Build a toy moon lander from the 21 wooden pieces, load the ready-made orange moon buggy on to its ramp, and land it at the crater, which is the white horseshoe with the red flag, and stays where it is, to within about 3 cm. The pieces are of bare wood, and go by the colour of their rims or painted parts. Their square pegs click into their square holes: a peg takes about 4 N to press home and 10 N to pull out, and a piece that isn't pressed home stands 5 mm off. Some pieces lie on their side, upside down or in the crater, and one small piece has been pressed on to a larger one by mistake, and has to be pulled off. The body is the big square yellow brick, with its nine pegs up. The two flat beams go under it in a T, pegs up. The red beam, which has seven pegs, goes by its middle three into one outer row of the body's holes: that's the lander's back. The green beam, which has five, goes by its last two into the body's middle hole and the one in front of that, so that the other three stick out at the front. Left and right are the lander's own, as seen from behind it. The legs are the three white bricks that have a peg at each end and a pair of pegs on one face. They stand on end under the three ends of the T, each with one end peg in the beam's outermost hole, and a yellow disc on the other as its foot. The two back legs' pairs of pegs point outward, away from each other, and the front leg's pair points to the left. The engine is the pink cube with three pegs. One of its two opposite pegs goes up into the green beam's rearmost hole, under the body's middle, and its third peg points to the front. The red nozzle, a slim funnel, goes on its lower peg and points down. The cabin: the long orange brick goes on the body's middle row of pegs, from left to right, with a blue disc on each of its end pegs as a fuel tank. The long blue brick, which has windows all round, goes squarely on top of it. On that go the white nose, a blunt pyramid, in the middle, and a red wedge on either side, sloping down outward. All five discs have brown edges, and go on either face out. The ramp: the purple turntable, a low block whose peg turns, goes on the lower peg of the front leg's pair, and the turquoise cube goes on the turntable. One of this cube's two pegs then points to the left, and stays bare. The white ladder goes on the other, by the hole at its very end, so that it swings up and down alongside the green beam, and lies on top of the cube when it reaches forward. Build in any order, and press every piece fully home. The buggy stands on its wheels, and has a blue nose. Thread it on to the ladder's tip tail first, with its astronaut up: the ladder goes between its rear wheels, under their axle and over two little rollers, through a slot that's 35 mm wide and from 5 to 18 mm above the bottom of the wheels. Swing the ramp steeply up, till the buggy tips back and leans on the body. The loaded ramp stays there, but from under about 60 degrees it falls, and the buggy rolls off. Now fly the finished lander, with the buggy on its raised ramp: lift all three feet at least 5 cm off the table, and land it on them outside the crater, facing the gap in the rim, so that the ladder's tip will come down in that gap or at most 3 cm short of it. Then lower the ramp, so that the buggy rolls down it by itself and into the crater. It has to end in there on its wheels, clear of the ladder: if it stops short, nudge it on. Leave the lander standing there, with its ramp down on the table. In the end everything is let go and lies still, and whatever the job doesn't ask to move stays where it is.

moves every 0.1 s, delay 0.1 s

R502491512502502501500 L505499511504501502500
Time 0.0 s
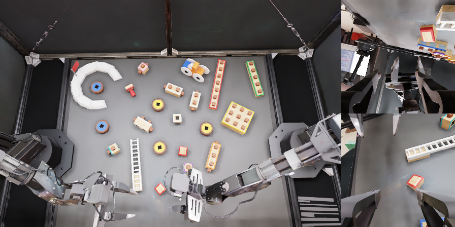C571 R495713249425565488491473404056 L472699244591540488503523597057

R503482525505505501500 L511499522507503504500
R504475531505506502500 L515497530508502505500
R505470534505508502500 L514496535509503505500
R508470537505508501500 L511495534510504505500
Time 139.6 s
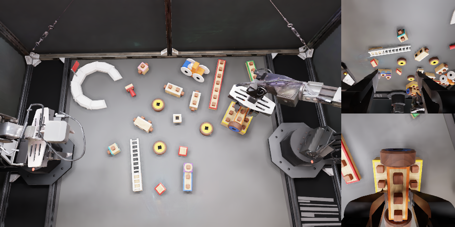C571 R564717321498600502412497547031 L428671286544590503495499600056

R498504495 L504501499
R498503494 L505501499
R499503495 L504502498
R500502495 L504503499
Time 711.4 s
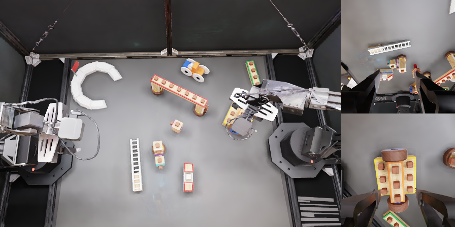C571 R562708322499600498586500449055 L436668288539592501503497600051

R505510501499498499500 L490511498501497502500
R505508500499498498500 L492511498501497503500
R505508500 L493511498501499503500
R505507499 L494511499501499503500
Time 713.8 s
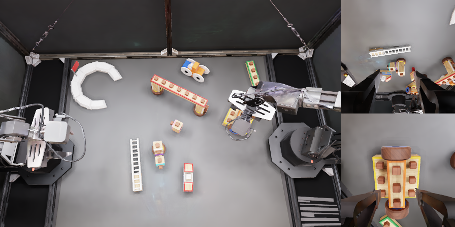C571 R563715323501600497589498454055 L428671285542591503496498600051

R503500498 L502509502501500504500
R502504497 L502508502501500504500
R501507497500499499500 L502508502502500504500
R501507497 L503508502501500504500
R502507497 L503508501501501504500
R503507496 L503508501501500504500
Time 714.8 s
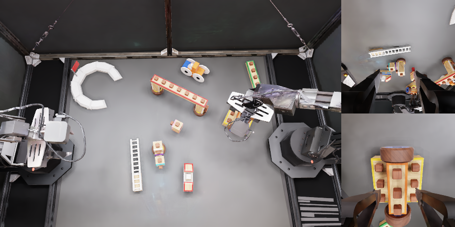C571 R563719323502600497589497454055 L428671286542591503496498600051

R502505496 L503508502501500504500
R501502497 L503508501501500504500
R502501497 L503508502502500504500
R501500497 L502508502502500504500
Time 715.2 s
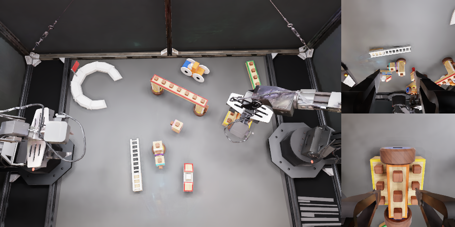C571 R563720323502600497589497454055 L428671285542591503496498600051

R502501497 L503508502501500504500
R502500497 L502508501501500504500
R501500497 L503507500501500504500
R502500497 L503508501501500504500
R501499497 L503507501501500504500
R501500497 L503508501501500504500
R502501497 L503508501501500504500
R502500497 L502507501502501504500
R502500497 L502508502502500504500
R502501496 L503508501501500504500
R502500497 L503508500501500504500
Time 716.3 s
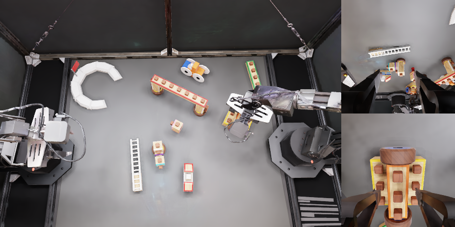C571 R563721323502600497589497454055 L428671286542591504496498600051

R502500497500499500460 L503509501501500504500
R502500497499499500460 L502508501501500504500
R502500497500499500460 L503508501501501504500
R501499498500499500470 L502508500501501504500
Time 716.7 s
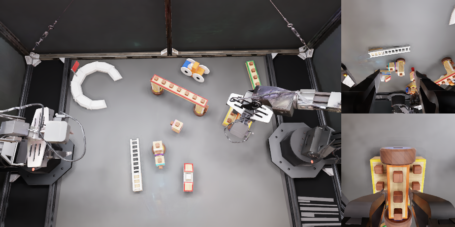C571 R563721323502600497589497455031 L428671286542591504496498600051

R502500497500499500470 L503508501501500504500
R501499497500499500470 L503507501501500504500
R502500497 L503508502501500504500
R502500497 L503508501501500504500
R502500497 L503508501501500504500
R500499498 L503508502502500504500
R501499498 L503508501501500504500
R502500497 L503508501501501504500
R502500497 L503508501501500504500
R501499497 L503508502502500504500
R501499497 L503507502502500504500
R502500497 L503508501501500504500
R501499497 L503508501501500504500
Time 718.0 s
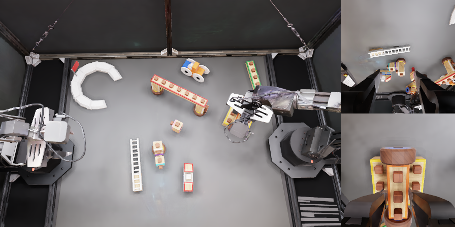C571 R563721323502600497589497455031 L428671286542591503496498600051

R502500497 L502509501501500504500
R502500497 L503508501501500504500
R499489502500501501490 L503508501501500504500
R496478506501503502490 L503508501501500504500
R494476519501508502490 L503508501501500504500
R494480529501514501490 L503508501501500504500
R497484538500518501490 L503508500501501504500
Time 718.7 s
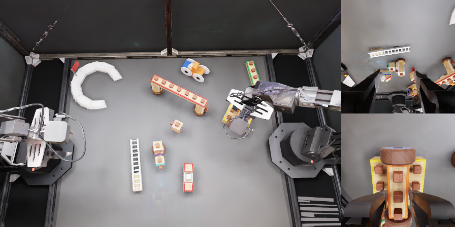C571 R562716326501600497587497451031 L428671286542591503496498600051

R499485540500519501490 L502508501501500504500
R499488530500514501490 L503508501501500504500
R501488529500514501490 L503508501501500504500
R502488532500515501490 L503508501501500504500
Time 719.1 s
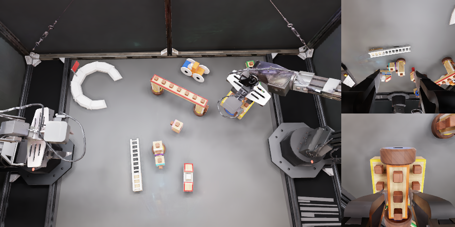C571 R562713339501600496576497435031 L428671286542591503496498600051

R502488530501513501490 L503508501501500504500
R506489531501514501490 L503508501501500504500
R507487534501515501490 L503508501501501504500
R507488532501514501490 L503508501501500504500
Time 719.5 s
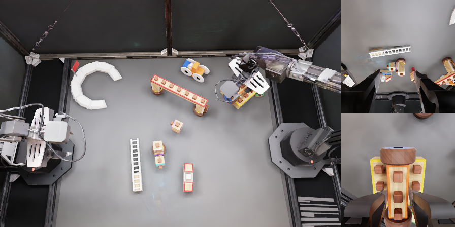C571 R563711349500600496564497423031 L428671286542591503496498600051

R511488533501514501490 L502508501501500504500
R512487535501515501490 L503508502502500504500
R512488531501514501490 L503508502501500504500
R514487532502514501490 L503508502501500504500
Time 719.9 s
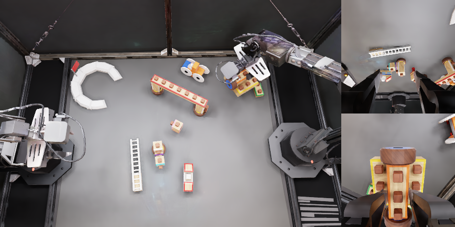C571 R568709361500600496550497414031 L428671286542591503496498600051

R517486533502515501490 L503508500501500504500
R516487530502513501490 L503508502502500504500
R519488530501513501490 L503508501502500504500
R518489526501512501490 L502508502502500504500
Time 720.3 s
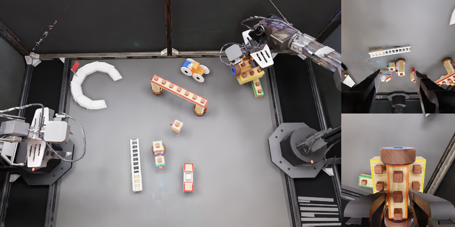C571 R573707371499600496536497407031 L428671286542591504496498600051

R517490523501512501490 L503508501501500504500
R515490520502511501490 L503508501501500504500
R507490513502506501490 L502508501501501504500
R504495508502504501490 L503508500501501504500
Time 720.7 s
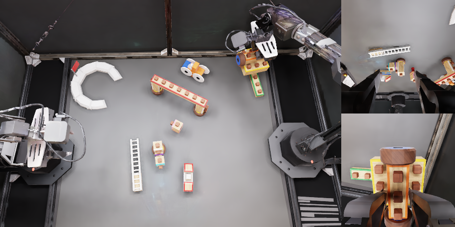C571 R580706379499600496524496403031 L428671286542591504496498600051

R503498506502503501490 L503508501501500504500
R504501506501503501490 L502509502501500504500
R505500505502503501490 L502509502501500505500
R504501505502503500490 L503508501501500504500
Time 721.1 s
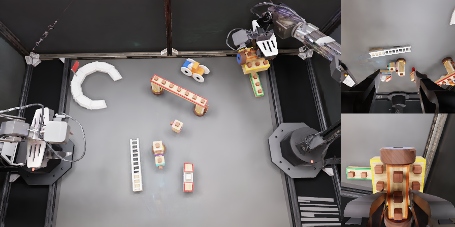C571 R581708381499600496521496402031 L428671285542591503496498600051

R503501503501503500490 L503508502502500504500
R504501502501503500490 L503508502502500504500
R504500501 L503508502501500504500
R503498500 L503507501501500504500
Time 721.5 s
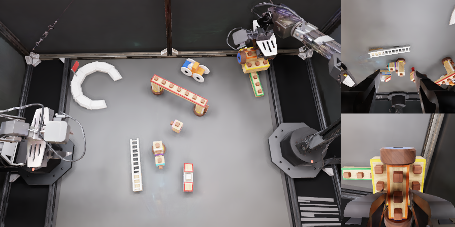C571 R582710382499600496519497402031 L428671286542591504496498600051

R502496499 L503508501501500504500
R501495499 L503507501501500504500
R501495499 L502508501501501504500
R501495499 L503508501501501504500
R500495499 L503508502502500504500
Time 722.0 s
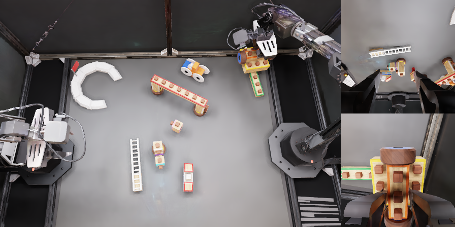C571 R582711382499600497518497402031 L428671285542591503496498600051

R501495499 L503508502502500504500
R501494499 L502508502502500504500
R501494500 L503508501501500504500
R501495498 L503508501501500504500
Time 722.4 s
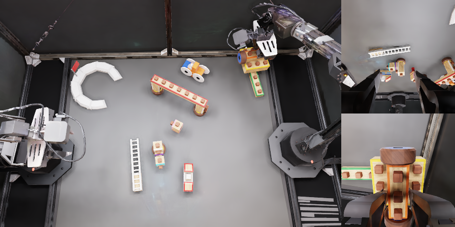C571 R582711382499600496518497402031 L428671286542591503496498600051

R501494500 L503508501501500504500
R502494499 L503508501501500504500
R501494499 L502508500501501504500
R500494500 L503508501501500504500
R501494499 L502509501501500505500
R501493500 L503508501501500504500
R501494499 L503508501501500504500
R502494500 L503508501501500504500
R501494499 L503507501501500504500
R500495499 L503508501501501504500
R501494499 L503508501501500504500
R501494500 L503507501501500504500
R501494499 L503508502502500504500
R501495499 L503508502502500504500
R501494500 L503508501501500504500
R500494500 L502508501501500504500
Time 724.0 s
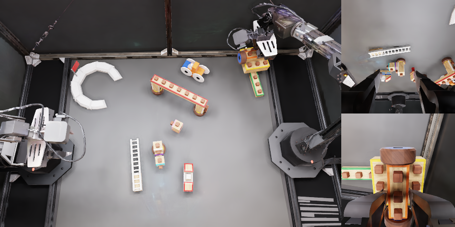C571 R582711382499600496518497402031 L428671286542591504496498600051

R501494499 L502508501501500504500
R500494499 L503508501501500504500
R501494500 L503508501501500504500
R500493500 L503508501501500504500
R501494499 L503508501501500504500
R501496500 L503508501501500504500
R501497500 L503508500501500504500
R502499500 L503508501501500504500
R502500500 L503507501501500504500
R502498500 L503508501501500504500
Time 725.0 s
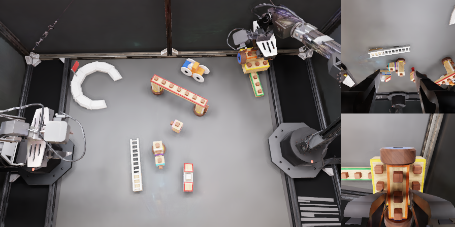C571 R582712383499600497518497402031 L428671286542591504496498600051

R501497499 L503508500501500504500
R501495499 L502508500501501504500
R501495498 L503508501501500504500
R501495500 L503508501501500504500
R501495500 L502508501501500504500
R500494500 L503508501501501504500
R501494499 L503508501501501504500
R500494499 L503508501501500504500
